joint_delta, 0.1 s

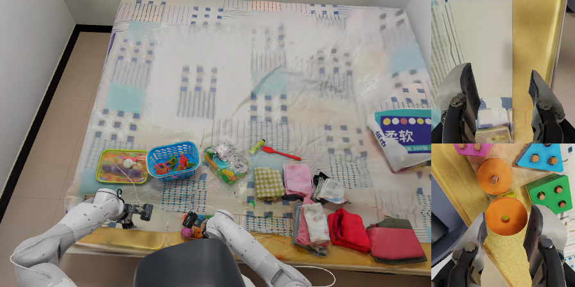R joints -78 -73 43 -87 -72 -14 72, 330 -19 89, 13 24 -96, 86 -50 -1, 42. L joints 35 -43 8 -69 76 -47 -1, 384 291 128, -5 -28 -96, -99 15 0, 56. Camera 55 -38 1428, 47 -3 -88, -6 -100 0

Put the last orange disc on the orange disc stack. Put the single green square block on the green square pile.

R532454475557491482494493 L493519508514527496540501
